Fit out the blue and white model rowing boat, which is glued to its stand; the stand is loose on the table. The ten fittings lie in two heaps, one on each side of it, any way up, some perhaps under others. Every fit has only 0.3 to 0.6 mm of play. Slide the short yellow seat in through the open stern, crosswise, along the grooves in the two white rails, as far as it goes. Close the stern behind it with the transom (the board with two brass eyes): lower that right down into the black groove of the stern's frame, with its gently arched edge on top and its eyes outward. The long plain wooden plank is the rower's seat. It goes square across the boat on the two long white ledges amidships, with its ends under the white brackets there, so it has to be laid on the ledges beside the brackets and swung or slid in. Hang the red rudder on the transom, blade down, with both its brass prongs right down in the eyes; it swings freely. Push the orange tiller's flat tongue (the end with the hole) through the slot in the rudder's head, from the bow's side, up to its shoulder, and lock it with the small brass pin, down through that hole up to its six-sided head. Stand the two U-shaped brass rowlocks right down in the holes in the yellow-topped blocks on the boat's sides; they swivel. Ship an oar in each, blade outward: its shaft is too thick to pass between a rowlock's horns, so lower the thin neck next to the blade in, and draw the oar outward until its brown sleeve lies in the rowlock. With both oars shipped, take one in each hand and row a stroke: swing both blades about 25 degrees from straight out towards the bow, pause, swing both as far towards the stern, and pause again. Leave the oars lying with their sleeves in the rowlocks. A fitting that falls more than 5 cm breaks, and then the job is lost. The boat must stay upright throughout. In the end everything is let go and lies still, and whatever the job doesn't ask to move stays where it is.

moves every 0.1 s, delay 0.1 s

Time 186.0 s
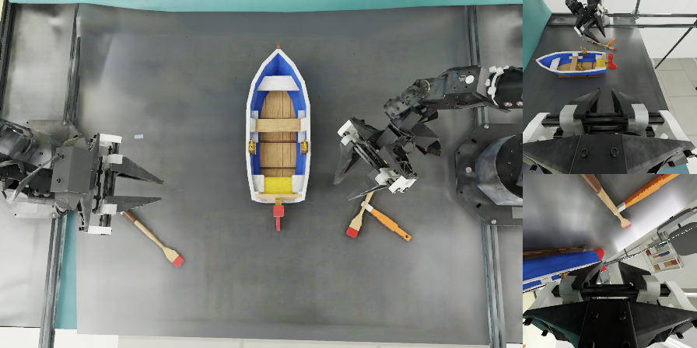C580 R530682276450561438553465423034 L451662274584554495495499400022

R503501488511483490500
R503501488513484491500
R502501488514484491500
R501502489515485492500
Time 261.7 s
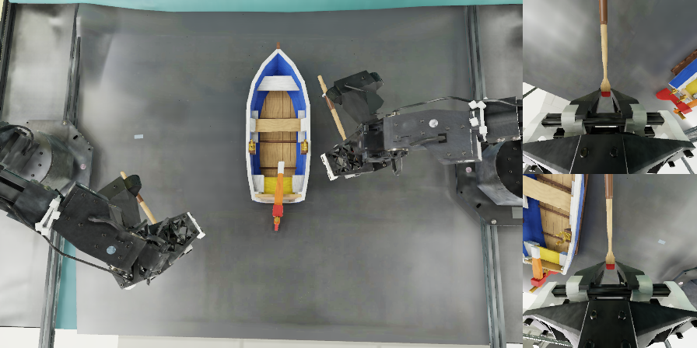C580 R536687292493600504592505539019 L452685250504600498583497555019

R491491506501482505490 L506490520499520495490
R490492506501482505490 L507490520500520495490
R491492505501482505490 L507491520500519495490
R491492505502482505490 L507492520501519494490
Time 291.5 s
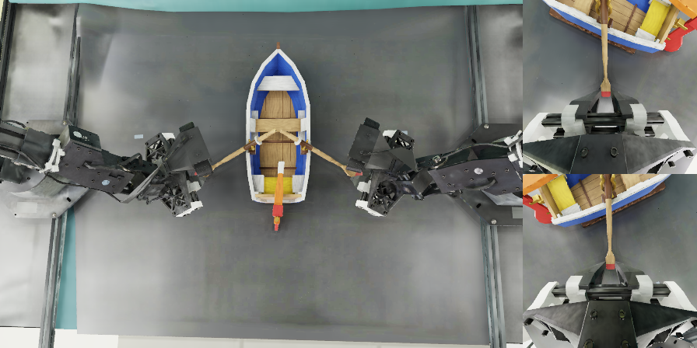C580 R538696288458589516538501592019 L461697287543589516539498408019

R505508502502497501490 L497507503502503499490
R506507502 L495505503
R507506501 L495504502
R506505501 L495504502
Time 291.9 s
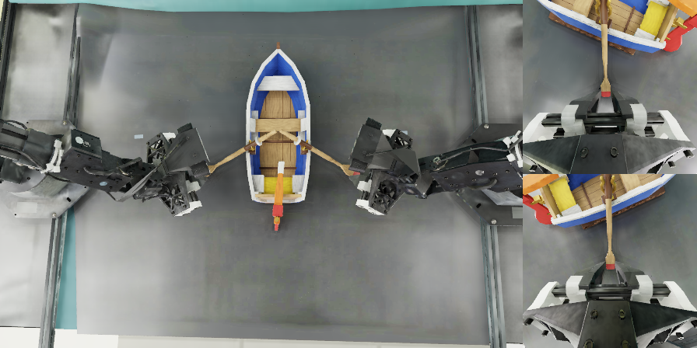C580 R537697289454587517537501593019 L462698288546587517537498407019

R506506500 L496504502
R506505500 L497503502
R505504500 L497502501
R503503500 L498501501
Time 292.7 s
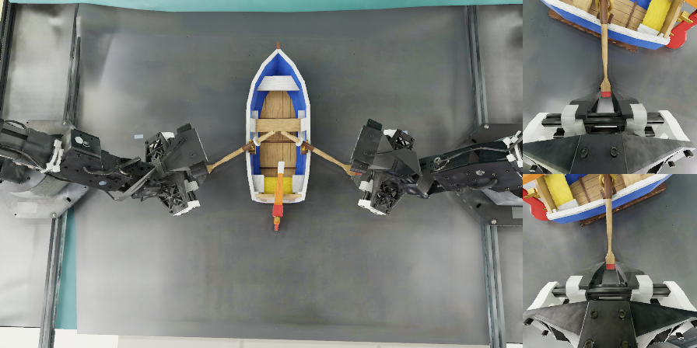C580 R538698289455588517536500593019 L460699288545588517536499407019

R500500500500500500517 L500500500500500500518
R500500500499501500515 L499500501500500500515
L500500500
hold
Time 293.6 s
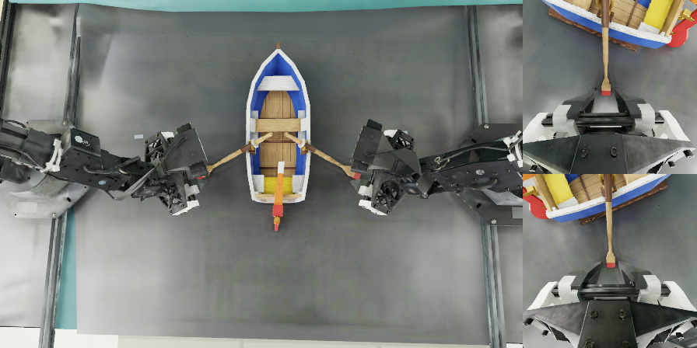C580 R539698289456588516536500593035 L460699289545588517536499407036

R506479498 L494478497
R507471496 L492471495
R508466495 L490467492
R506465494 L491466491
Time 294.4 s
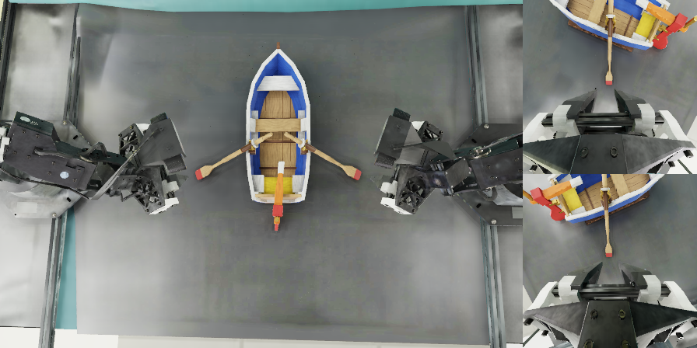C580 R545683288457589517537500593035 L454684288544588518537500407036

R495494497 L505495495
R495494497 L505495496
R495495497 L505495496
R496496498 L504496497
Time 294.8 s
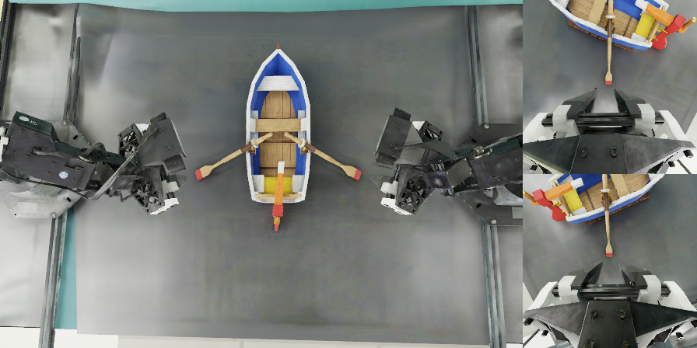C580 R545682287457589517537500593035 L454684288544588517537500407036

R497498499 L502497497
L501499498
hold
hold
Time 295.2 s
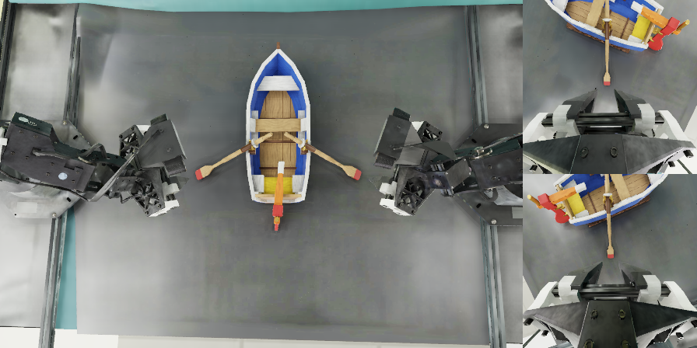C580 R544681287456588517537501593035 L455683287545588517536499407036

hold
hold
hold
hold
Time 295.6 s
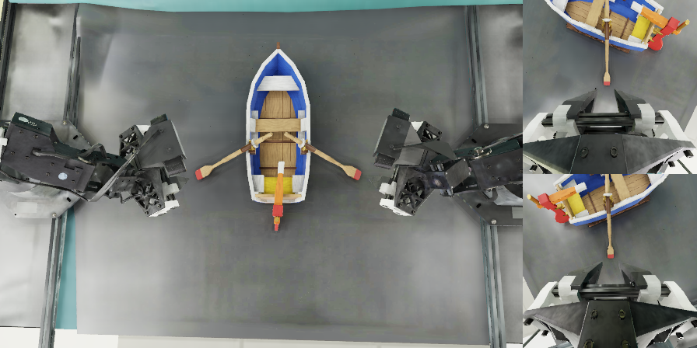C580 R544681287456588517537501593035 L455683287545588517536499407036

hold
hold
hold
hold
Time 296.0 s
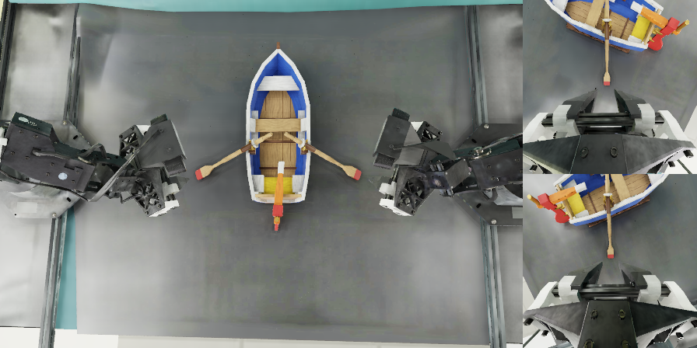C580 R544681287456588517536501593035 L455683287545588517536499407036

hold
hold
hold
hold
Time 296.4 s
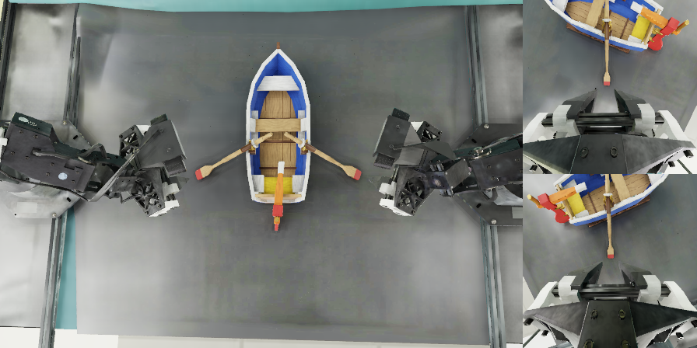C580 R544681287456588517536501593035 L455683287545588517536499407036

done
